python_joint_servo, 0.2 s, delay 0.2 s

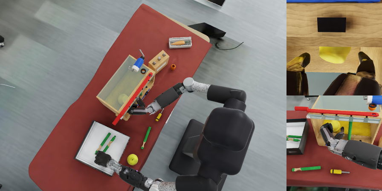R joints -65 -12 69 -57 127 6 37, 530 -14 109, 97 -22 -6, 22 98 0, 85, tips 20 -15 139, 25 93 144, 4 36 87, -12 31 84, -31 30 83. L joints -48 30 -21 -38 -59 0 -13, 539 337 26, 41 -9 -91, 88 -19 42, 14, tips 14 24 139, 12 63 144, 15 37 84, 30 31 80, 47 27 75. Camera 324 192 1409, 10 -21 -97, -91 -42 0
right.servo_j([-1.137, -0.213, 1.200, -1.002, 2.208, 0.104, 0.645])
right.gripper.move(0.085)
right.move_thumb(0.020, -0.015, 0.139)
right.move_index(0.025, 0.093, 0.144)
right.move_middle(0.004, 0.036, 0.087)
right.move_ring(-0.012, 0.031, 0.084)
right.move_little(-0.031, 0.030, 0.083)
left.servo_j([-0.841, 0.532, -0.361, -0.667, -1.034, 0.007, -0.229])
left.gripper.move(0.014)
left.move_thumb(0.014, 0.024, 0.139)
left.move_index(0.012, 0.063, 0.144)
left.move_middle(0.015, 0.037, 0.084)
left.move_ring(0.030, 0.031, 0.080)
left.move_little(0.047, 0.027, 0.075)

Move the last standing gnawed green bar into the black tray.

right.servo_j([-1.169, -0.159, 1.182, -0.827, 2.194, 0.158, 0.544])
right.gripper.move(0.090)
right.move_thumb(0.020, -0.014, 0.139)
left.gripper.move(0.000)
